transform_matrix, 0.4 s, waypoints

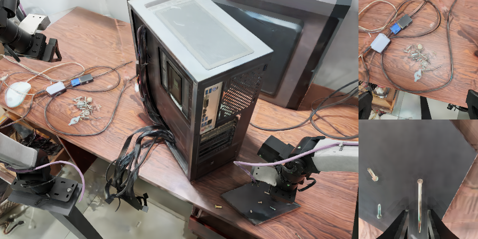R 137 -237 33, -1 0 -100, 98 -19 -1, 17. L 283 521 314, 49 -1 -87, 0 -100 1, 90. Camera -244 -18 827, 60 14 -79, 23 -97 0
right matrix: 0.194 0.981 -0.009 0.137 0.981 -0.194 0.000 -0.237 -0.002 -0.009 -1.000 0.033; gripper: 0.017
left matrix: 0.871 0.003 0.492 0.283 0.006 -1.000 -0.005 0.521 0.492 0.007 -0.871 0.314; gripper: 0.090

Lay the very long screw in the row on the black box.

right matrix: 0.204 0.979 -0.008 0.138 0.979 -0.204 -0.009 -0.237 -0.011 -0.006 -1.000 0.025; gripper: 0.012
left matrix: 0.871 0.003 0.492 0.283 0.006 -1.000 -0.005 0.521 0.492 0.008 -0.871 0.314
